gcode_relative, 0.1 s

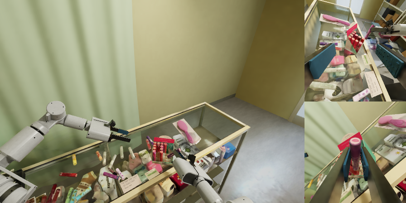R 545 -129 113, 93 30 -21, 12 -79 -60, 16. L 591 123 184, 14 -87 -46, -92 -29 27, 70. Base. Camera 52 0 697, 86 -1 -50, 0 -100 1

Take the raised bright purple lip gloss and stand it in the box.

T1 G91 G1 X2.7 Y1.6 Z-8.3 A-1.0 B0.2 C0.0 S0.0
T2 G91 G1 X-0.5 Y2.0 Z1.5 A0.0 B0.0 C0.0 S70.1
